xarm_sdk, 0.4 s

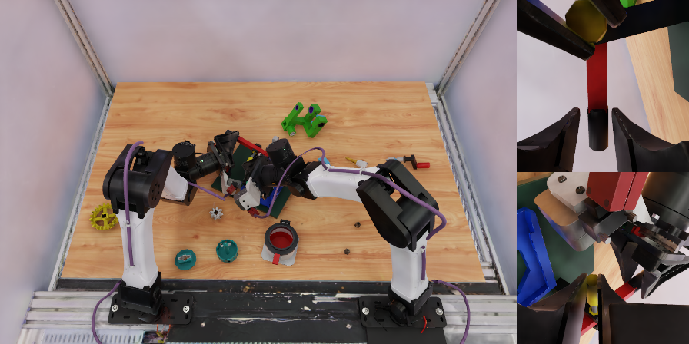R 367 79 83, 28 76 -58, 27 52 81, 12. L 458 113 96, 54 -83 -13, 11 22 -97, 32. Camera -172 22 954, 52 2 -86, 1 -100 -2
right.set_servo_cartesian([366.8, 78.7, 82.6, 125.8, -3.7, 157.5])
right.set_gripper_position(119)
left.set_servo_cartesian([458.1, 112.6, 95.7, -97.7, 12.3, -148.8])
left.set_gripper_position(310)

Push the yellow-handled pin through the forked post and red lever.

right.set_servo_cartesian([398.6, 57.6, 89.1, 125.3, -1.1, 152.7])
right.set_gripper_position(0)
left.set_servo_cartesian([458.1, 112.6, 95.7, -97.7, 12.4, -148.7])
left.set_gripper_position(320)
